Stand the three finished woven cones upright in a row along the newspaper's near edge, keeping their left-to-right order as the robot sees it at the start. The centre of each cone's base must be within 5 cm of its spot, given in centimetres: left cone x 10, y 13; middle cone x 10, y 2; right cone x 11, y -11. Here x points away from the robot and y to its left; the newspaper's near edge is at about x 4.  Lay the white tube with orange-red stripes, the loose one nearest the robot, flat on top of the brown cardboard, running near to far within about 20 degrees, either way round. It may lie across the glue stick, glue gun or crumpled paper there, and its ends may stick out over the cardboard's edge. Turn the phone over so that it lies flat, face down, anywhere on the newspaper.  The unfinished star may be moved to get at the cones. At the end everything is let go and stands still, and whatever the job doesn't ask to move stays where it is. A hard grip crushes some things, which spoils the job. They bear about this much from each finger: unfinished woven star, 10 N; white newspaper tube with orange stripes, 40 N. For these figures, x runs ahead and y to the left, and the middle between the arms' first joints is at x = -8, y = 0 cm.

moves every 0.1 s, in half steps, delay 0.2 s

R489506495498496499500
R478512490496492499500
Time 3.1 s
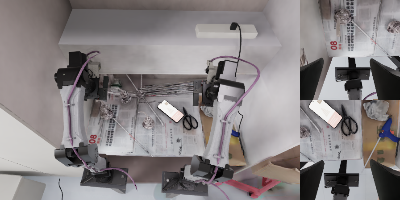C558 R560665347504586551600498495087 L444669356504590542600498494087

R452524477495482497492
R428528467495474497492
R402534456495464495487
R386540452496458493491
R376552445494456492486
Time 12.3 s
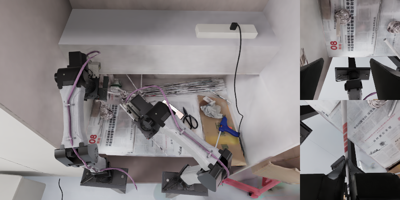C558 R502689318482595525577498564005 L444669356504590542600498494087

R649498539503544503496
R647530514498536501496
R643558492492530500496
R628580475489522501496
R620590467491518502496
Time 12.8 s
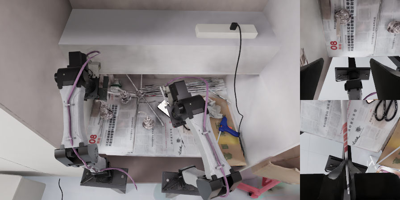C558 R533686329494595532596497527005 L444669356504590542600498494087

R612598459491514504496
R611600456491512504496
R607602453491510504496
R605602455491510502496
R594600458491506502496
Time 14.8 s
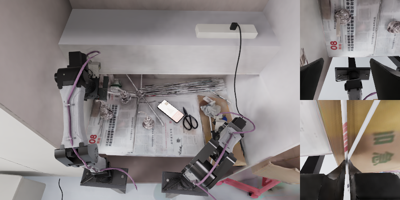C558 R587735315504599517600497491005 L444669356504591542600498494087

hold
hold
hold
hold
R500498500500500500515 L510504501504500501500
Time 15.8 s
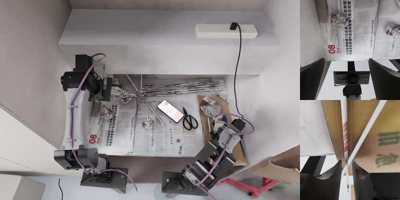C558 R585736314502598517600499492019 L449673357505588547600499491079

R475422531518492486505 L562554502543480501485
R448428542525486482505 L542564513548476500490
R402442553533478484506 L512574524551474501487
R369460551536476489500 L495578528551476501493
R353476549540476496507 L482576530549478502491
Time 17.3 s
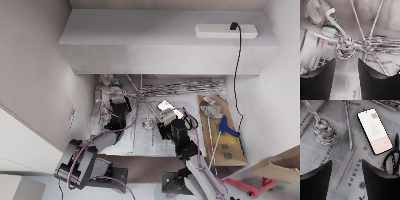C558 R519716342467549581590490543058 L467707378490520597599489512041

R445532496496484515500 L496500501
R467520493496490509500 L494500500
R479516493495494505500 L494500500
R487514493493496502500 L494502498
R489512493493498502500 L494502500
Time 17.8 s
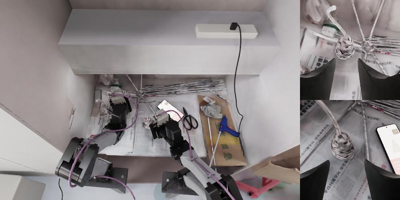C558 R508720345453541579585497552066 L467707378490520597598487513041

R491510494493498502500 L496500501
R491510494493500502500
R493508496
R497504497
R500502500
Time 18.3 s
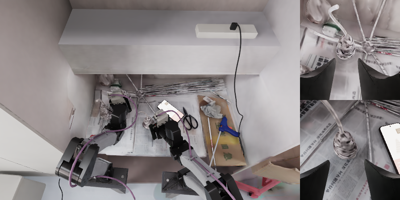C558 R507721344451542577584499554066 L466708378489520597598486514041

hold
hold
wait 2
R494504509 L497502512501498498500
R485508517 L493504525501496498500
R473514532 L487506548502494494494
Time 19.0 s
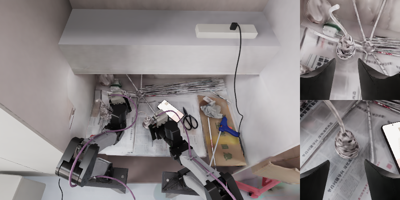C558 R507722344451542576584500554066 L466708378489520597598486514041

R465514547 L488496569504494491494
R465510555 L494484579507496489495
R466500559506504502500 L503482577509500490500
R471496556508504502500 L507482570508504494500
R472496551506504502500 L508484564505506495500
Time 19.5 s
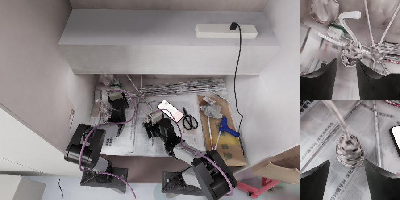C558 R501729349451545574584501555066 L461713387481522596596485522035

R478494544506504502494 L509482554507508496500
R481490541506502502494 L511480546507508496500
R488486530506502502488 L512480532507506498486
R490482522505502503492 L514478524507506498486
R493480519507502504495 L514476518507506498492
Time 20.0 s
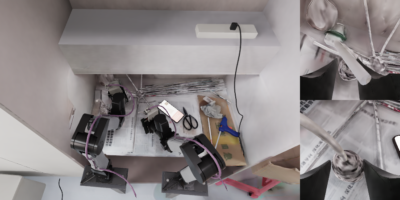C558 R497732356452545575584500554059 L460714396482522596596483522031

R493478519507502504500 L512478518505506497500
R493480519508502502500 L512478518504506499500
R494480517506502502500 L512476518506504500500
R494482515506502502460 L510484511504504499480
R497486512504500501460 L507494504500502500480
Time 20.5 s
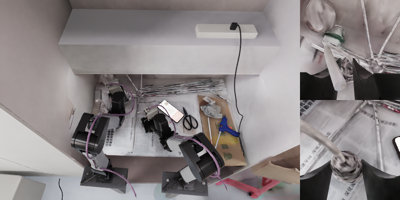C558 R497731357452545575584500554053 L461713398483521596596482521021

R498494506502500501460 L505498503500502500493
R499496504502500501460 L504498501
R499498502502500501460
hold
R504494499 L504492493
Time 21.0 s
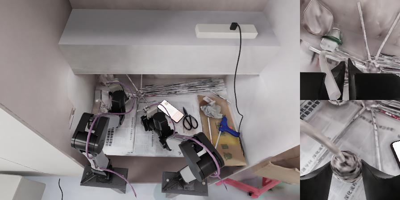C558 R496729358452543577584500554050 L461712398484520597596481520004

R505486497 L504486486
R509466496 L503476472
R511444499 L505466458
R507434504507500504490 L508460444
R505442505507498504490 L511466435
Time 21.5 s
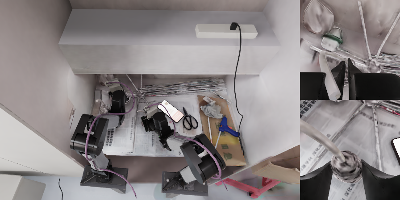C558 R497729357452546575584500554050 L461711397484522596596482520004

R505466503 L505482439
R506478502 L499490448
R506484502 L495500464
R506486502 L494506474
R505486503 L495508480
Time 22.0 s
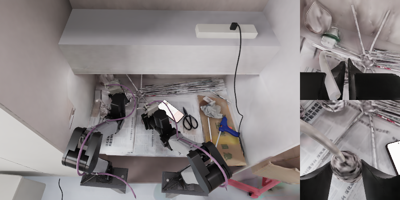C558 R497723357452544576585500553050 L464703389486519597597482518004

R506486502 L495510480
R502488501 L495510480
R500492500 L495510480
L497504487
L498500493
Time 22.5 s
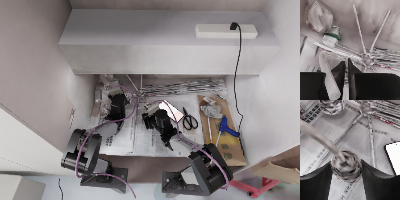C558 R497721357451543576584500554050 L463704388485520597597482519004

L499500496
L499502498
hold
hold
hold
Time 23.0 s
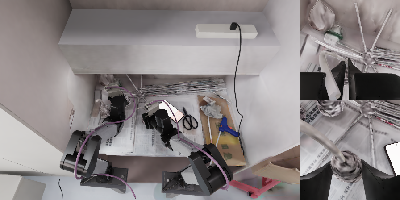C558 R497721357451542576584500554050 L463704387484520597596481520004

R510500494500498500490 L503498488
R521500489500494500490 L506496477500504500497
R542502474500484500490 L511488451500506500497
R557512455498474499490 L514482431502508501497
R565524434495464497490 L526478418502520499497
R561530425495456497490 L534476416504530499497
R550528420496450499490 L547482430502548499497
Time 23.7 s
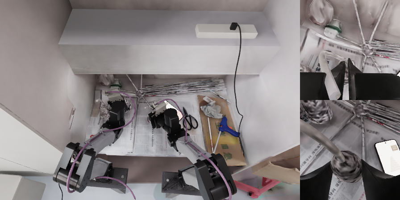C558 R507718356449541575583500556050 L465703377488521597597482515004

R543526416498446499490 L563490442502562499497
R531528411500444500490 L573498449499576502497
R523524413504442501490 L577504450499582504497
R514520423510444501490 L582502447501588502497
R512510439518448501490 L587504442501592502497
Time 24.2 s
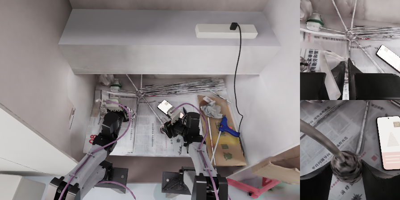C558 R524724339434550556568507573050 L473700361522520596596479482004

R504516462525460500490 L586508433499594504497
R496528476527470501490 L583508428498594506497
R488532482518480503490 L579506427501594504497
R485542478505488505490 L574498428503594505497
R485534478498492508490 L565488434506590502497
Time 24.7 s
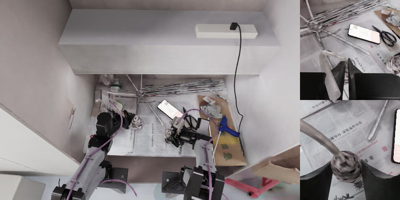C558 R528727331425548546553500585050 L485702351562523575578478442004

R486526476494496509490 L558472443511584499497
R485520478492496508490 L546472452515570498497
R485520478492496508490 L537478460516560496497
R487518480492498508490 L525494467517542496497
R487518480492498508490 L516508471516528494497
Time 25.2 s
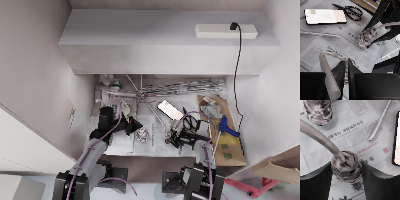C558 R528729331424547546550496587050 L495706339589528536544473414004

R488516482492498506490 L511512480512520495497
R490510489495498505490 L507524481505514497497
R495504495 L507512489503512497497
R497502497 L506508491501510496497
L506502491501508496497
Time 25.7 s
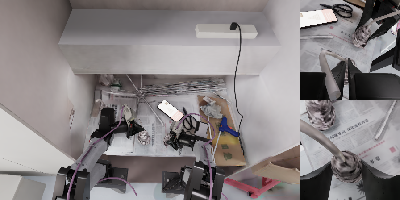C558 R526731328423546544549500587050 L496709335593525528533478408004

L504502491501508498497
L504502491499508498497
L506500493501508498497
L503500495501506498497
L503498497
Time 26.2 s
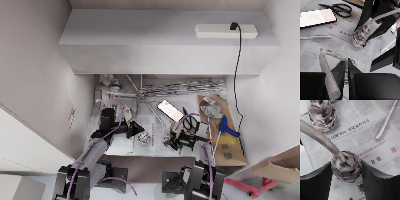C558 R526731328422546543549501587050 L497710335593524526532479408004

hold
hold
hold
hold
R500504500 L499502502
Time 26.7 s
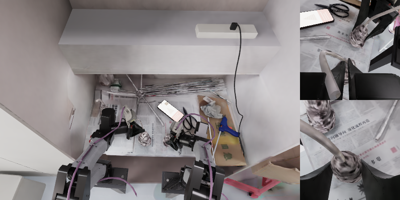C558 R526731328422546543549501587050 L497710334594524524529478407004

R500506500 L499506502
R501506498498500501523 L499506502500500500540
R501504498498500501523 L500506500498500499540
R500502500500500500520 L499506498498500499529
L499506498
L499506498
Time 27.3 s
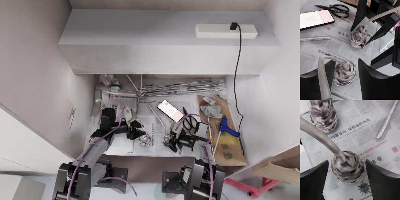C558 R526732328422546543549501587071 L497710334594523524529479406043

L499506498
L498506499
L498504499
R512494495500500500505 L488498499
R521486489500500500505 L478492496499496502500
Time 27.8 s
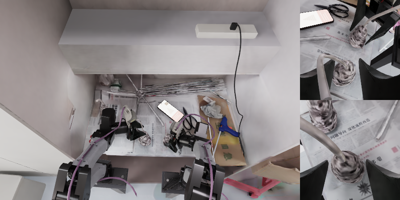C558 R526732328422545543549501587071 L497710334594523523528479406045

R544470491505498497511 L458476493502494501508
R564452502513494491509 L445454496511494499508
R570456535518494478508 L437436504519494499510
R573468562521492466500 L435424512529496501506
R568484582503500455500 L439428528530494510505
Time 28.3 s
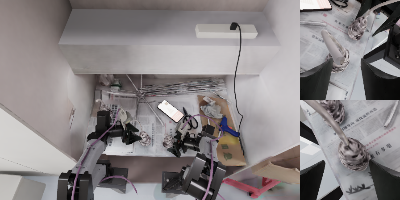C558 R531729322421547540551514585084 L490712329593528525534465412053

R567498592483510452500 L441434543532494519500
R552510602470518449500 L442446557522486533500
R541518606459526450500 L438456564512478542500
R520526604457534452500 L431464567498462549500
R509530608461538453500 L423470565485448550500
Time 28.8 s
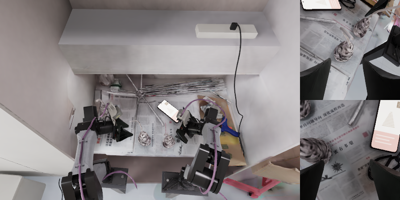C558 R541726341436565540551498586086 L479701333588534532543470415059

R498532605466538456500 L418474559480434544500
R496532604472538458500 L418472555481426541500
R500530597484532467500 L420472547487420534500
R505528590494526474500 L420468545494416530500
R510522571500520484500 L420466539503414521500
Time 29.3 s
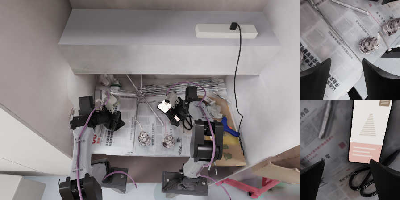C558 R538733361460587529562503578086 L468698344562560551573481434059

R507516560503512488500 L421464535508412517500
R506504541504508491500 L423466527514410510494
R505498530504504493500 L425476520515410504494
R503494521504502493500 L425490509515412498495
R503492521506502493500 L429496504516416496500
